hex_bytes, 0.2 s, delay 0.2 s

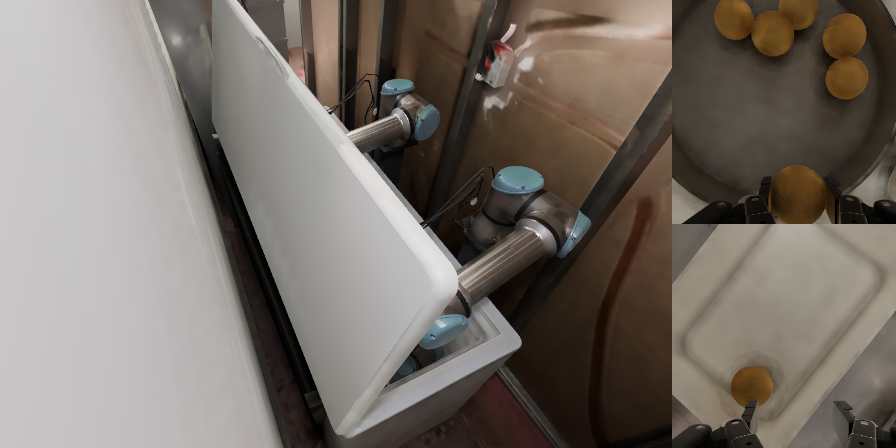R -168 1378 907, -5 99 11, 88 10 -47, 63. L 202 1387 379, 0 100 0, 78 0 62, 45. Camera 1471, 0 75 66, 100 0 0

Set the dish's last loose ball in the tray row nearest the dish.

8058178067FF807804482800800800800800800F32
